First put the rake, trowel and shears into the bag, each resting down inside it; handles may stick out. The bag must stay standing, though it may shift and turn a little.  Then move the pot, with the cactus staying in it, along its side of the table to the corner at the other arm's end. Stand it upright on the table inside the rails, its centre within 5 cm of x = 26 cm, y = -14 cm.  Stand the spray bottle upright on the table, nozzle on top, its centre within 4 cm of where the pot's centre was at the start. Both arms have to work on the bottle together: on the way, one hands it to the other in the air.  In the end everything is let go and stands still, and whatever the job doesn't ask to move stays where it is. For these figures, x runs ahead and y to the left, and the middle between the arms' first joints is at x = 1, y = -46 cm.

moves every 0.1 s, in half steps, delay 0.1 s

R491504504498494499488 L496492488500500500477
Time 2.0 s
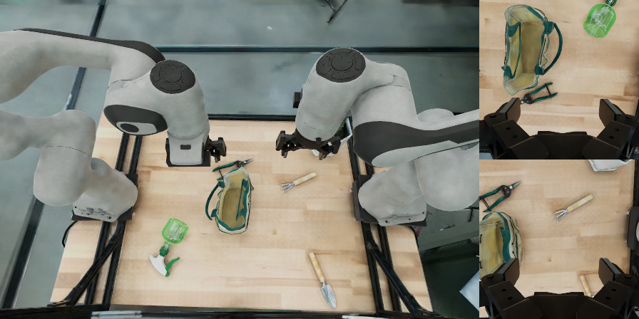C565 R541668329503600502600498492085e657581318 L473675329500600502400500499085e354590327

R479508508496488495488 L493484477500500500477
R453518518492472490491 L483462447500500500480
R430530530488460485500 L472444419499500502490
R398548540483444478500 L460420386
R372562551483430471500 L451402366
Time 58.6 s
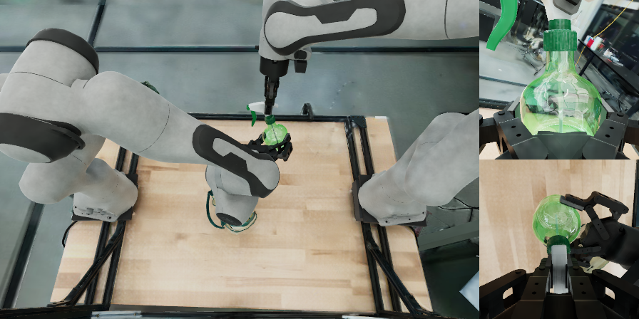C565 R521674370495591459490459410011e614573327 L530697362543525586585457470073e425591319

R493508503 L501498503
R493508503 L503496502
R494506501 L503496502
R494506501 L503496502
R494506501 L503496502
R494506501 L503496502
R494506501 L503496502
R494506501 L503496502
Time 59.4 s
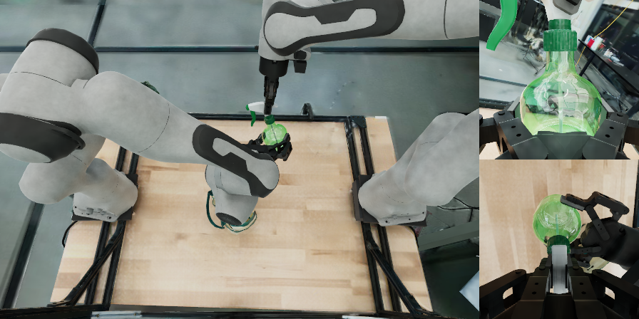C565 R521675370495591459491459409011e614573327 L529697362543525587585457470073e425591319

R494506501 L503496502
R494506501 L503496502
R496506500 L504496500
R497504501 L504494500
R498504499 L504494500
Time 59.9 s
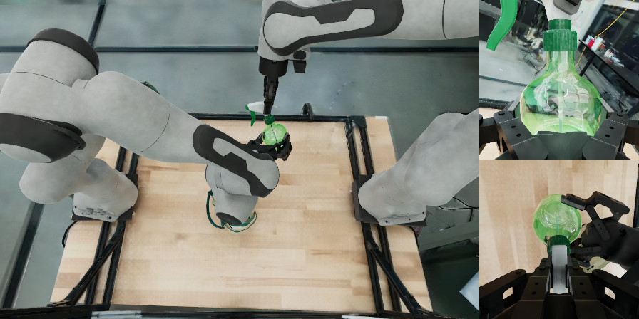C565 R521675370494591459491459409011e613573327 L529697363543525587585457470073e425591319

R497504498 L504494500
R497504498 L504494500
R497504498 L506494499
R497504498 L506494499
R497504498 L506494499
R498504499 L506494499
R498504499 L506494499
R498504499 L504494498
R497504498 L502494497500500500514
R498504496 L501494494500500500512
R498504496 L496490483500500500512
L492488471500500500506
L475484442
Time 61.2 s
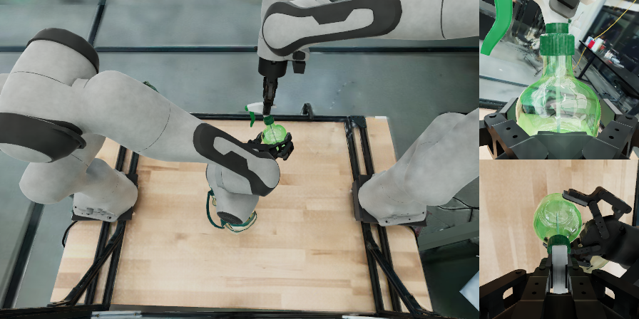C565 R520675370494591458491458410011e613573328 L530697363543525587585456471085e425591318

R502500504 L462476418
R516500512504498500490 L449472396
R533502523506496501490 L443468380
R564508537511486509490 L446472389500506504500
R595514544515478514490 L447484411500506507500
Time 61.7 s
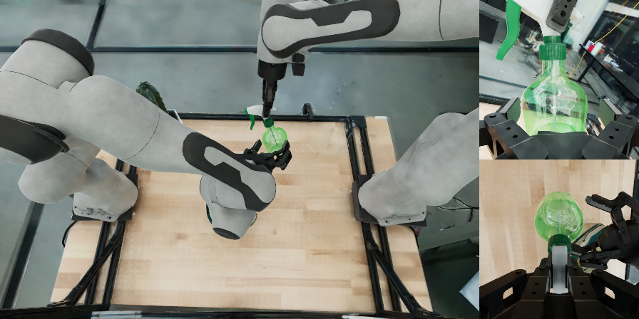C565 R521677370493591458494458410011e614573327 L526691349543523587584454471085e421589317

R637526545518464520490 L451502451499502509500
R668532540523456528490 L456516480499500509500
R684544534526448535490 L461524495498498511500
R689552525526444537490 L465526495498498511500
R685560516528442538490 L466524493498498511500
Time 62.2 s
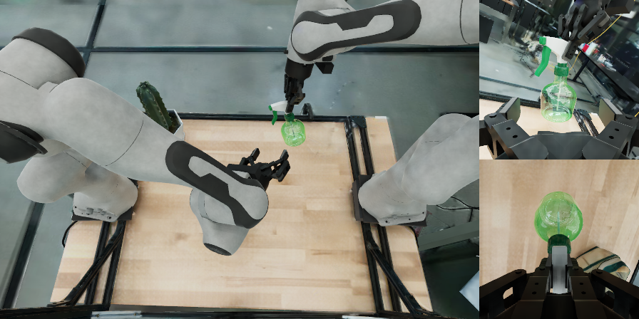C565 R545687380487593465524469408011e624573323 L524688344544523587583454470085e418588317

R679568512528440538490 L468524494499500509500
R665578508526442537490 L469524493499500509500
R654584506525444536490 L469524493497500508500
R628582502521452531490 L469524493497500508500
R608578501518460525490 L469524493497500508500
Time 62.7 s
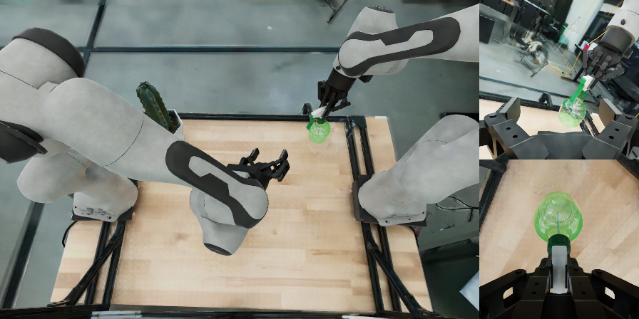C565 R576704386476593473557491418011e636574319 L524688344544522587583454470085e418588317

R572560497513470517490 L469524493497500508500
R549548497508478510490 L469524493497500508500
R525528497505486503490 L472520492497500508500
R510514495502490501490 L480514490499500506500
R501504494502492501490 L492506490
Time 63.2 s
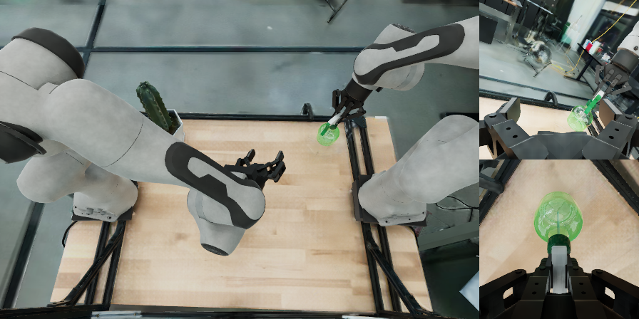C565 R586713386472593475565499424011e638574321 L521691344543524587585456471085e417588317

R497500493502492501490 L497502493
R497498493501492503490e502500497 L499500494
R498498492499494502490e502500497 L499500494
R498498492 L499500494
R498498492 L499500494
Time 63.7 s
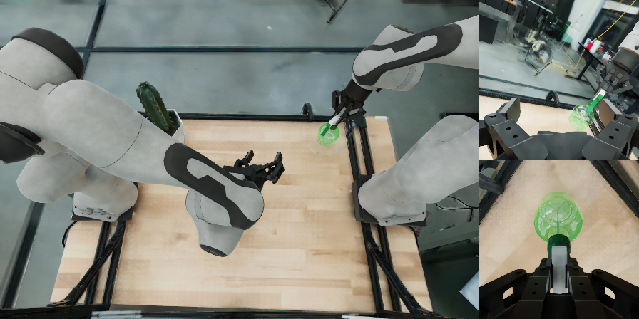C565 R586713386472593475566500425011e637574322 L520691343543524587585456471085e417588316

R497498493 L500500496
R497498493
R499496494
R499496494
R499496494
R499504494
R499512494497498505490
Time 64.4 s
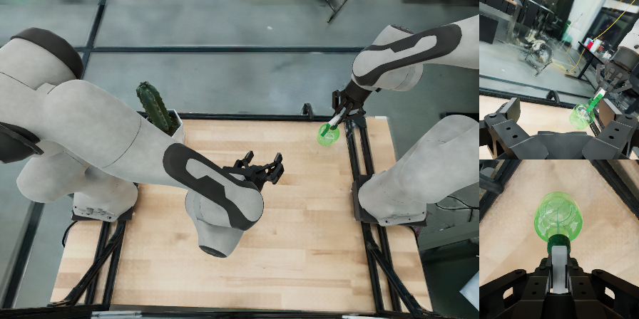C565 R586713386473593475566500425011e636574323 L520691343543525587585457470085e417588316

R499528494495498509490
R499542497492500509490
R501546498493500507490
R502546501493500503490
R501534506
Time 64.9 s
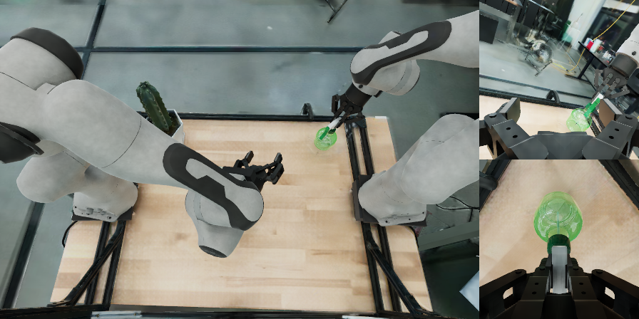C565 R586719384467590472565501424011e633574328 L520691343543525587585457470085e417588316

R499524509
R498512511
R496506510
R496504507
R497506505
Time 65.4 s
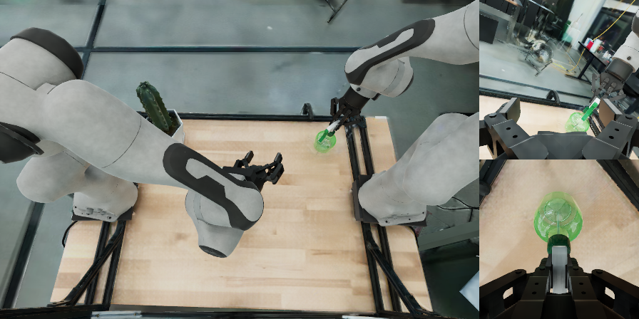C565 R586722385467590471565499424011e628574333 L520691343543525587585457471085e417588316

R497506505
R498506503
R498504503502496501539
R498502503502496501539
R498502503500496500538
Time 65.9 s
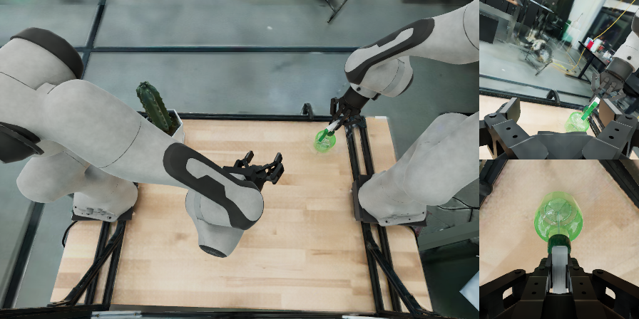C565 R586722385467590471565500424020e628574333 L520691343543525587585457471085e417588316

R498500503500498500529
R501488506500498500521
R505478510500498500512
R516450519500498500531
R526422523499500502528
